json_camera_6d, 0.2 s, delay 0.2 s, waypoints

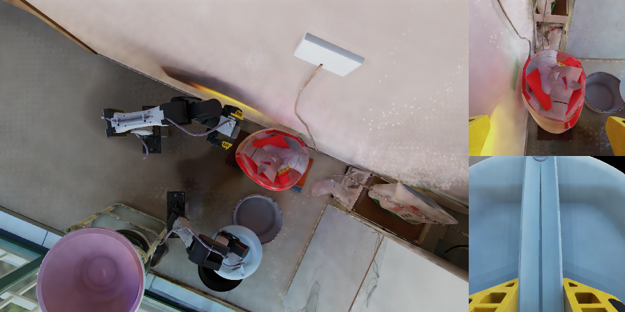R 0 461 1800, 18 51 84, -93 36 -2, 26. L 0 -90 1329, 74 31 60, -39 92 0, 93. Camera 1997, 1 1 -100
{"right": {"position": [0.000, 0.461, 1.800], "rotation": [0.313, 0.779, -0.543, -0.933, 0.359, -0.023], "gripper": 0.026}, "left": {"position": [0.000, -0.090, 1.329], "rotation": [0.548, 0.236, -0.802, -0.391, 0.920, 0.003], "gripper": 0.093}}

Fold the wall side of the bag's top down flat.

{"right": {"position": [-0.026, 0.505, 1.792], "rotation": [0.483, 0.687, -0.543, -0.819, 0.573, -0.004], "gripper": 0.000}, "left": {"position": [0.000, -0.089, 1.330], "rotation": [0.545, 0.233, -0.805, -0.391, 0.920, 0.001], "gripper": 0.094}}
